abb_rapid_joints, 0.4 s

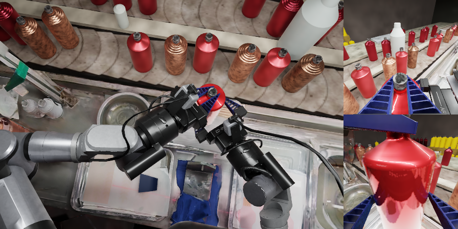R joints -7 -16 14 -120 -50 36 -122, 454 -17 223, 74 67 -10, 67 -74 0, 103. L joints -58 63 -59 -132 -1 40 14, 456 -22 330, 72 -67 -16, -68 -73 0, 24. Camera 179 43 981, 29 5 -96, 18 -98 0
T_ROB_R: MoveAbsJ [-6.8,-15.9,13.9,-119.8,-49.7,35.9,-122.0], vmax, fine, tool0;
T_ROB_R: g_MoveTo 103.4;
T_ROB_L: MoveAbsJ [-57.9,62.9,-58.6,-131.6,-0.9,40.0,13.7], vmax, fine, tool0;
T_ROB_L: g_MoveTo 23.7;

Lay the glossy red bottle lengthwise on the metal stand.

T_ROB_R: MoveAbsJ [-8.2,-17.1,15.4,-119.0,-47.7,34.5,-118.9], vmax, fine, tool0;
T_ROB_R: g_MoveTo 65.4;
T_ROB_L: g_MoveTo 9.7;
